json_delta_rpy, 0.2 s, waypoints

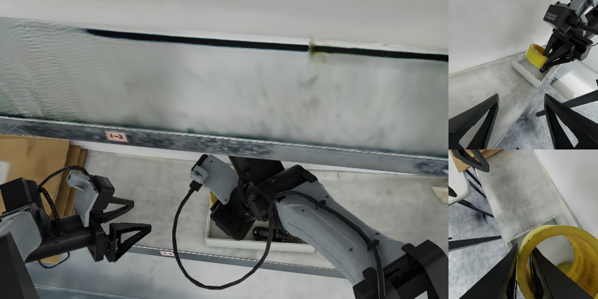R 362 94 80, 18 51 -84, 90 -43 -6, 19. L 336 241 90, 50 -78 -39, -72 -62 33, 72. Camera -5 10 899, 52 9 -85, 10 -99 -5

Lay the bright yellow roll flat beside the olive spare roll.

{"right": {"position": {"x": -0.4, "y": 0.5, "z": -8.1}, "rotation": {"roll": -1.5, "pitch": 2.1, "yaw": 0.0}, "grip": 0.00}, "left": {"position": {"x": 0.1, "y": -0.1, "z": 0.1}, "grip": 0.74}}
